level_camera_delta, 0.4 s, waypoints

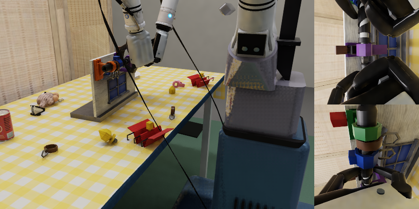R -80 197 1039, -96 26 10, 25 96 -10, 21, tips -7 77 132, -5 122 139, -14 89 85, -32 88 81, -51 93 79. L -115 200 944, -69 49 53, 46 87 -20, 22, tips 13 73 133, 16 119 139, 20 86 84, 37 87 77, 55 94 72. Camera 391, 0 35 93, 100 0 0

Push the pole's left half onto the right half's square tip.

R499500496504499511479t500500500m500500500l500500500 L505498513506501509478t500500500l500500500
